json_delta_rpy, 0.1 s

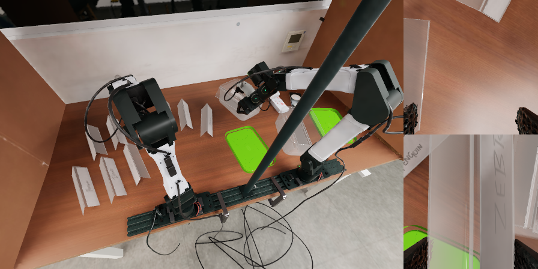R 342 -111 125, 43 22 -88, 47 -88 1, 61. L 325 351 106, 2 0 -100, 48 -88 1, 76. Camera -168 234 667, 59 -16 -79, -26 -96 0

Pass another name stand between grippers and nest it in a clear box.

{"right": {"position": {"x": 12.2, "y": -8.4, "z": 0.3}, "rotation": {"roll": 0.1, "pitch": 0.0, "yaw": -2.0}, "grip": 0.63}, "left": {"position": {"x": -1.1, "y": 15.1, "z": -2.6}, "rotation": {"roll": 0.0, "pitch": -0.3, "yaw": -1.6}, "grip": 0.85}}
